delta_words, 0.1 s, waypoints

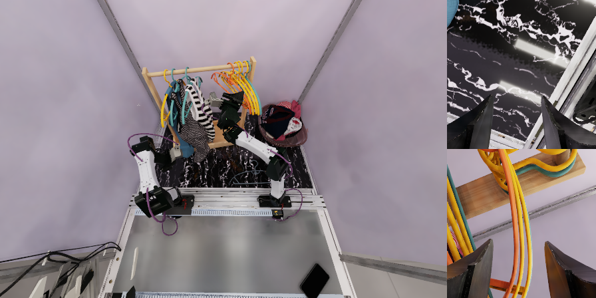R 81 480 610, 27 -22 94, 24 -93 -29, 44. L -319 772 356, 43 87 23, 37 7 -93, 45. Camera 952, -1 86 52, 100 1 0

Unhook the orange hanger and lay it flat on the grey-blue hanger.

R left 2 up 1 away 15 tipnear 1 ccw 1 tipright 3 close 1 L away 1 tipaway 0 close 1
